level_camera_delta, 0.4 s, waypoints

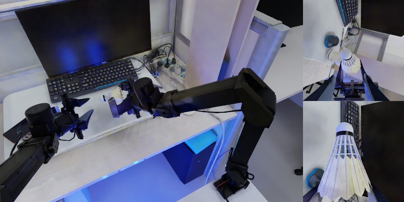R -114 549 572, -65 36 67, -17 -93 34, 60. L -221 528 488, 45 23 86, -15 -93 33, 45. Camera 688, 0 72 70, 100 0 0

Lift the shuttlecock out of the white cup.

R500500500500500500498 L501518523506522489499
